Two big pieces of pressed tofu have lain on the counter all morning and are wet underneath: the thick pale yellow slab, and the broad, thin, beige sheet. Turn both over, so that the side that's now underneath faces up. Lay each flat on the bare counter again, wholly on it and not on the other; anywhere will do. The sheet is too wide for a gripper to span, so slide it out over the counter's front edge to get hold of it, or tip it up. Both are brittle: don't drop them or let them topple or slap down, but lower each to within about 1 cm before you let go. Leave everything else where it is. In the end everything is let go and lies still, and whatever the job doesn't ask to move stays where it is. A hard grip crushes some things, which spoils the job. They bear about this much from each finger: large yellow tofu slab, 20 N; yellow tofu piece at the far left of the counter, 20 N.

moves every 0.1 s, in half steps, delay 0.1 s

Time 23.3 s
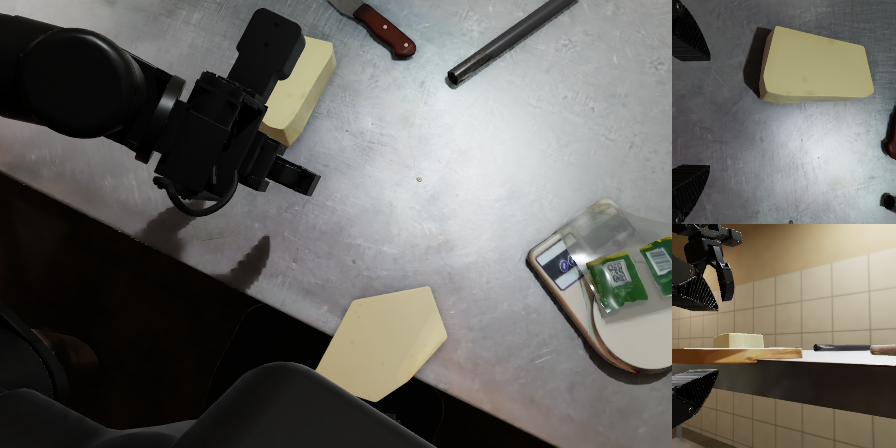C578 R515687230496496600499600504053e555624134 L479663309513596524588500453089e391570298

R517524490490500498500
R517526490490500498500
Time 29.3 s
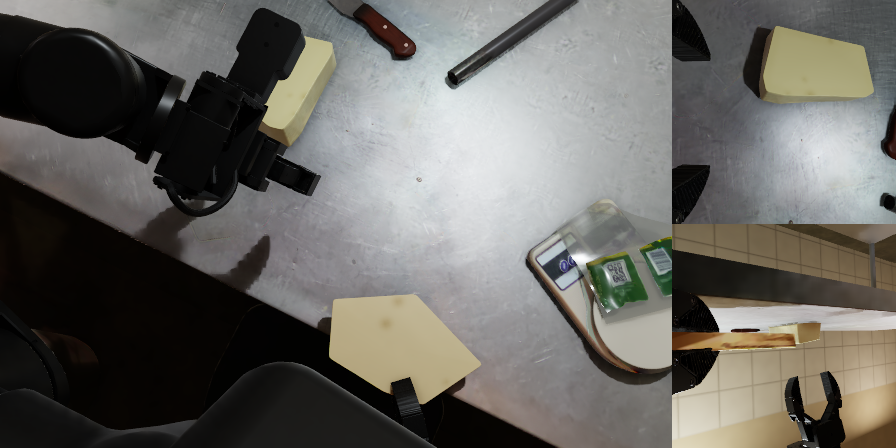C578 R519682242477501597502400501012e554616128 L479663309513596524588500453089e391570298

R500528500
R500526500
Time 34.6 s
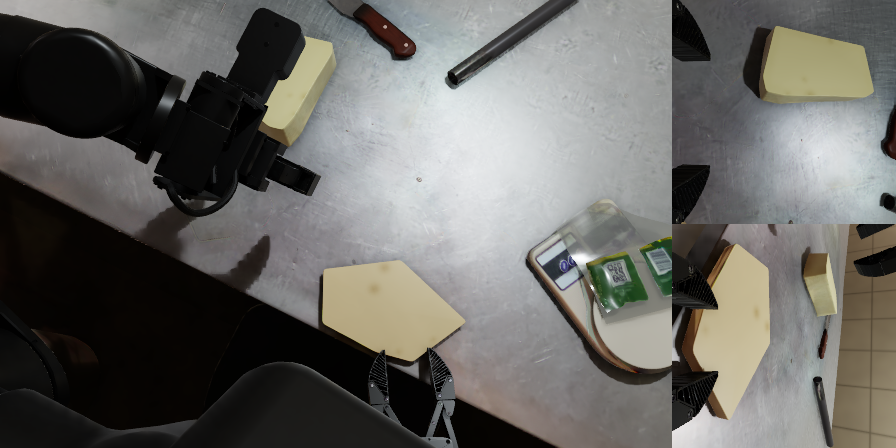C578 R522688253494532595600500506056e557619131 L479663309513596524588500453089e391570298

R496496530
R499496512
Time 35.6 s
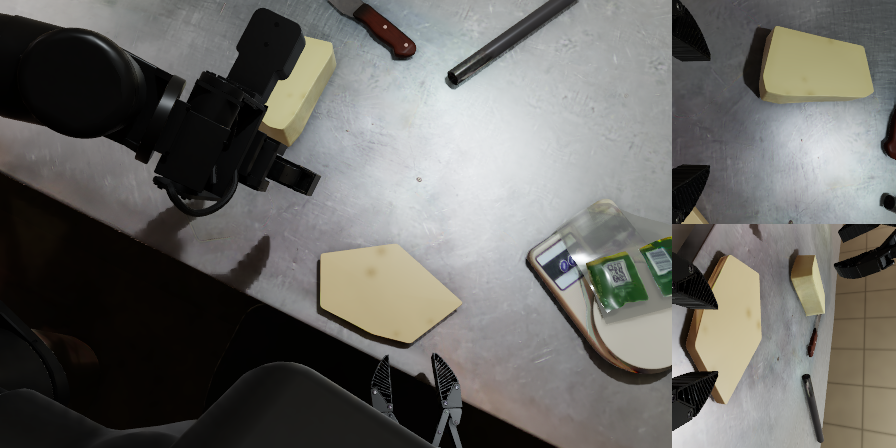C578 R522679249494531595600500506056e561613127 L479663309513596524588500453089e391570298

R502478481
R501494493
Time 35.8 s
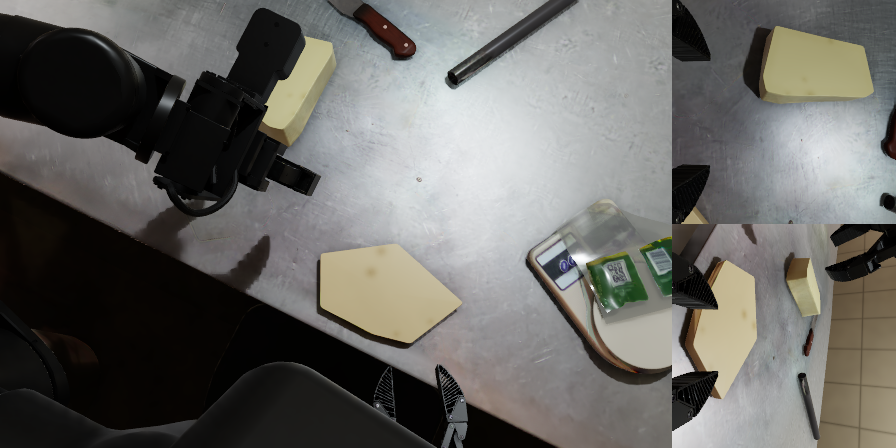C578 R522676246494531595600500506056e563609126 L479663309513596524588500453089e391570298

hold
hold
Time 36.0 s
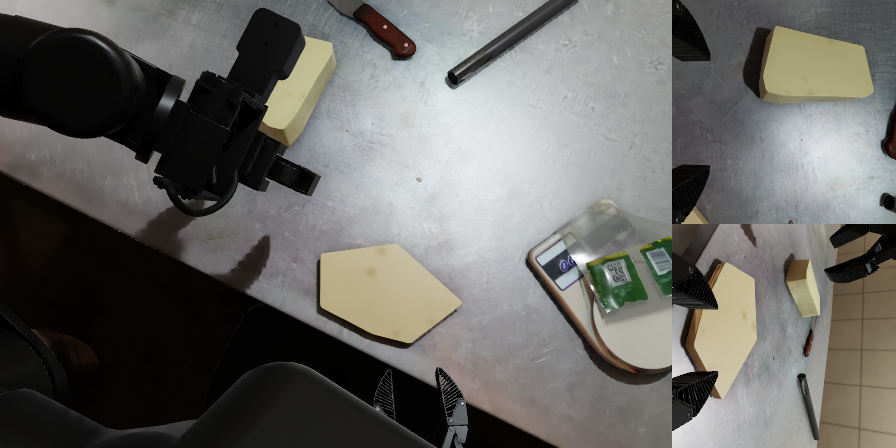C578 R522675246494531595600500506056e564608126 L479663309513596524588500453089e391570298

hold
hold
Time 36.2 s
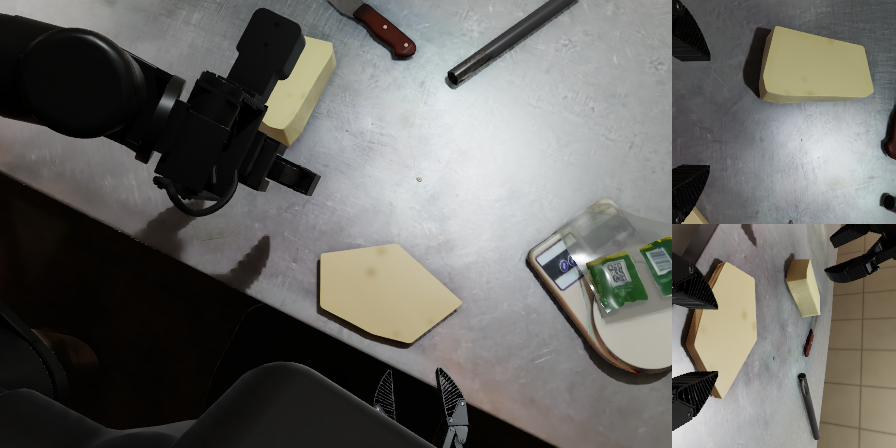C578 R523675246494531595600500506056e564608126 L479663309513596524588500453089e391570298

hold
hold
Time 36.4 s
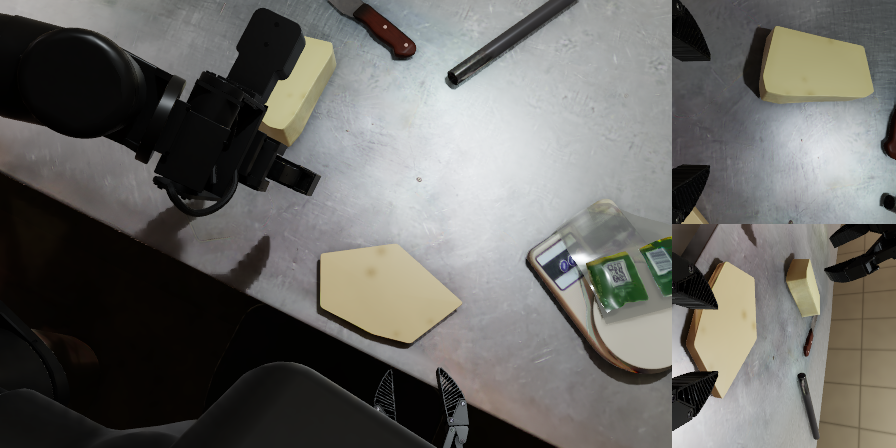C578 R523675246494531595600500506056e564608126 L479663309513596524588500453089e391570298

hold
hold
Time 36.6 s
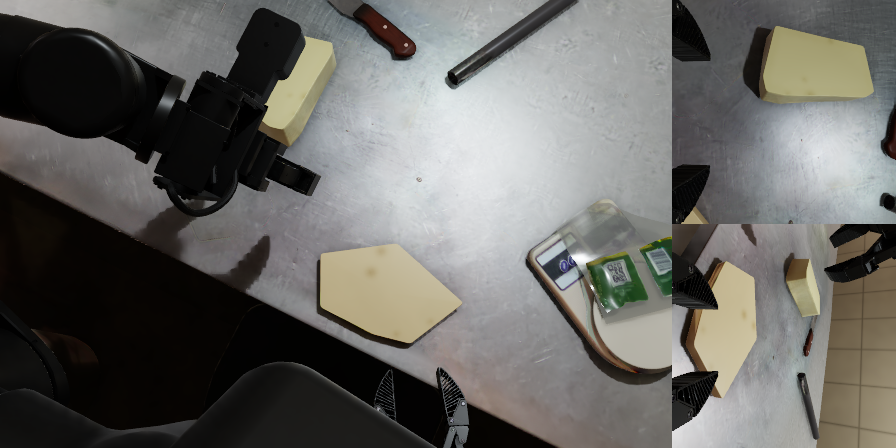C578 R523675246494531595600500506056e564608126 L479663309513596524588500453089e391570298

hold
hold
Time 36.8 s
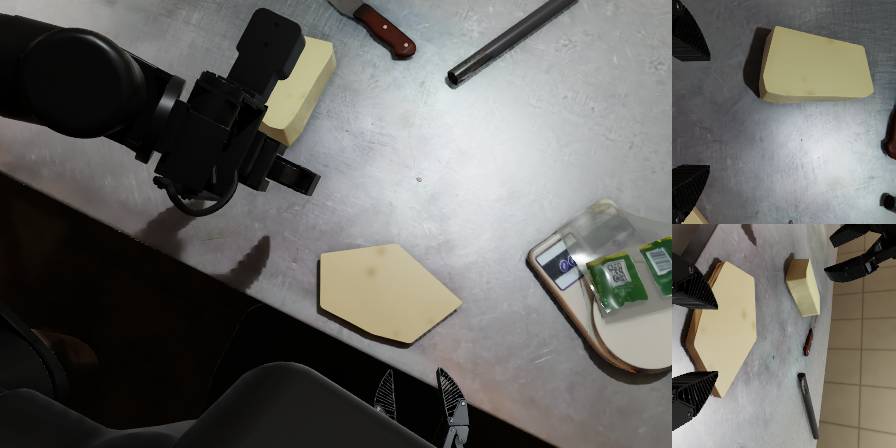C578 R523675246494531595600500506056e564608126 L479663309513596524588500453089e391570298

hold
hold
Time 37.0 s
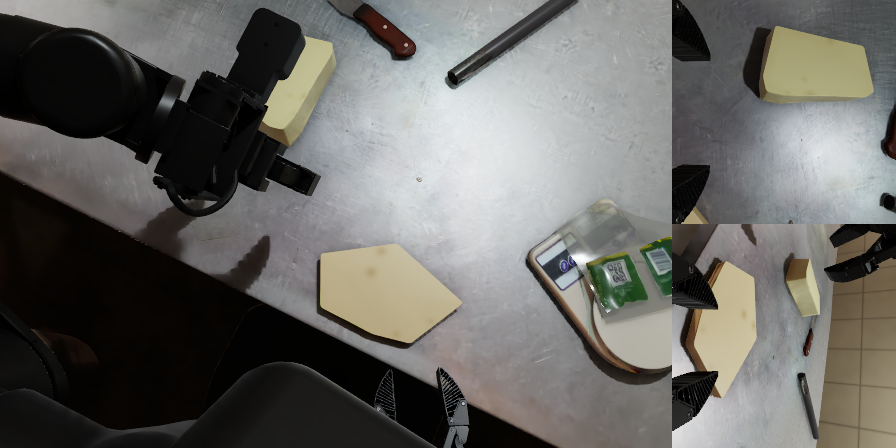C578 R523675246494531595600500506056e564608126 L479663309513596524588500453089e391570298

done
